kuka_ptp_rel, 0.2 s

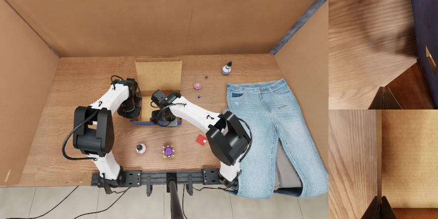R joints 43 115 82 -57 -1 -47, 274 0 64, 0 0 -100, 100 -1 0, 2. L joints -9 114 77 -67 -2 9, 295 205 61, -24 8 -97, -32 -95 0, 2. Camera 43 25 826, 36 0 -93, -3 -100 -1

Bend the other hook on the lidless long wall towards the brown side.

R: GRIP(0.0)
L: PTP_REL {A1 -0.06, A2 -0.04, A3 -0.04, A4 0.07, A5 -0.02, A6 0.22}
L: GRIP(34.3)
